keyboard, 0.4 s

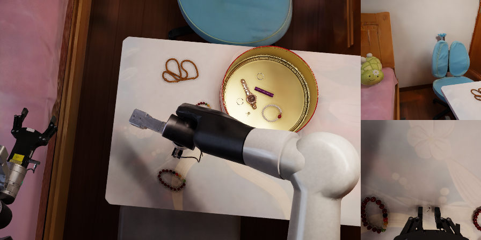R 4 1283 142, -1 100 0, 43 0 90, 21. L -360 1121 194, 26 28 92, 96 -3 -26, 69. Camera 1303, 0 99 17, 100 0 0

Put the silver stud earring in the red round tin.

R> f6 w1
